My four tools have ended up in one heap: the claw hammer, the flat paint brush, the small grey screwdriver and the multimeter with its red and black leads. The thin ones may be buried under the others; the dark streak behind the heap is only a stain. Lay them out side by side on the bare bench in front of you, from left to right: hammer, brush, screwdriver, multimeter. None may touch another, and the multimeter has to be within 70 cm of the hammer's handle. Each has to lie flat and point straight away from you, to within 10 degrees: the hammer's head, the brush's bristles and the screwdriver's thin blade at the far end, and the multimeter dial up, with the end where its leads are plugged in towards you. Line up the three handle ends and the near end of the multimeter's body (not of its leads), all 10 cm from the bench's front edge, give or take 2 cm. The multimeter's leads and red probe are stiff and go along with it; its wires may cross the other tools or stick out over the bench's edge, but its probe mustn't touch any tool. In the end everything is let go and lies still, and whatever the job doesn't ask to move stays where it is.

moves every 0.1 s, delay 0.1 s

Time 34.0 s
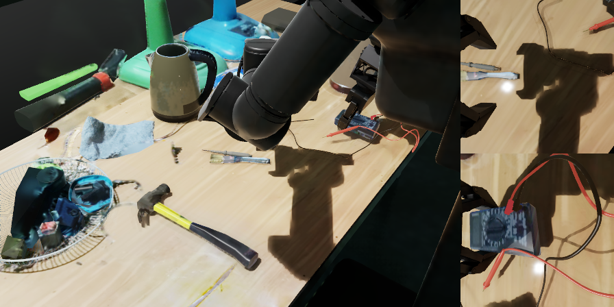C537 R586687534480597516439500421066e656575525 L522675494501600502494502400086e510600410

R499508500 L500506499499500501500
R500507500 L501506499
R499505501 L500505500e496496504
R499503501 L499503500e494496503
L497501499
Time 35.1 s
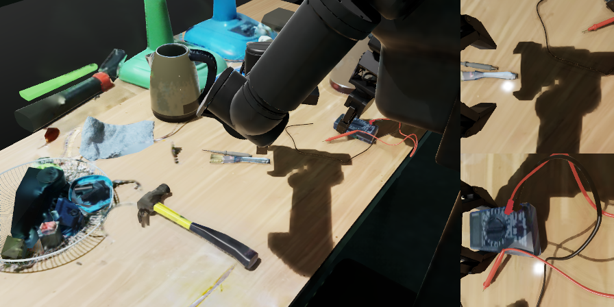C537 R586690534480597516438500421067e655576524 L522678494500600501495501400077e510599412

R500492500500500500514 L501522499499501500460
R500484500500500500505 L502530499499501500474
R500488500 L501520498499500500486
R501485500 L501510498499500500494
R501480499 L502506501
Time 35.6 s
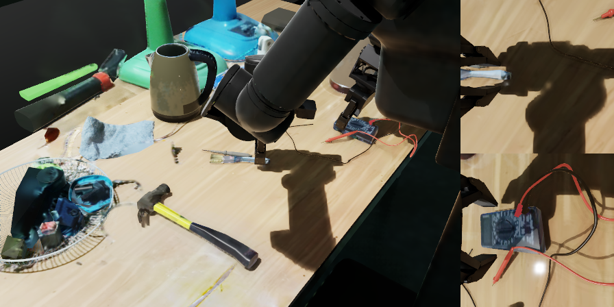C537 R586685534480597515438500421081e656573526 L521687494500600501494501400033e512599415

R501479501 L502507500
R501483499 L502505499
R501487499 L502504499e496497504
R501491499 L502503500e496496505
R501493499 L497501500
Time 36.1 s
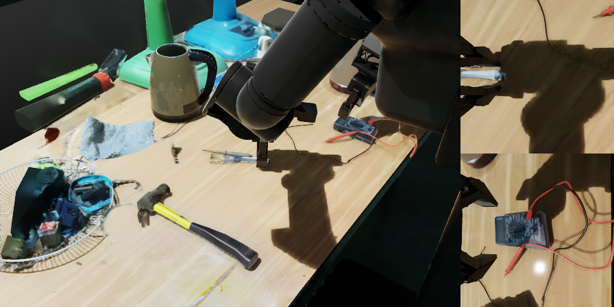C537 R585677534479597516438500421081e658567529 L522689494500600501494501400032e512599416

R501493499
R500492499
R501492500
R501492500
R501494499
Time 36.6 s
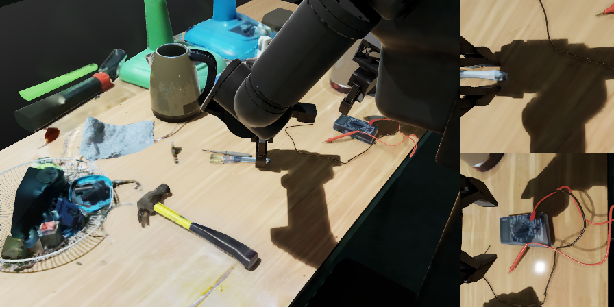C537 R586673534480597516438500421081e659564530 L522689494500600500494500400032e512598416

R501497499
hold
hold
hold
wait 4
L500500500500500500468
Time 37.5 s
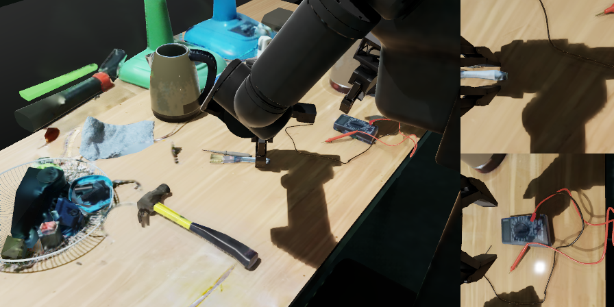C537 R586672534480597516439500421081e659563531 L522689494500600500494500400032e511598416

L501500500500500500468
L501500500500500500479
L500500500500500500483
L500500500500500500483
L501500500500500500483
L500495500
L500490500
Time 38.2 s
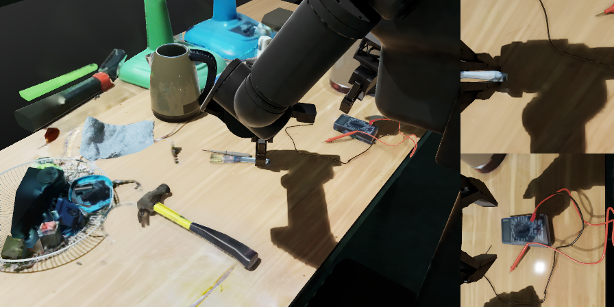C537 R586672534480597516439500421081e659563531 L522689493500600500494500400018e511598416

L501479502
L502470504
L501473505
L501480504
L501489503
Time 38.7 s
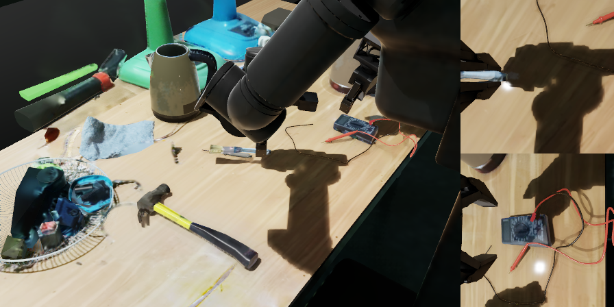C537 R586672534480597516439500421081e659563531 L522680493500600499494499400018e508598413

L501495503
L501497503
L501497503
L501497503
L501497503
L501497502
L500498501
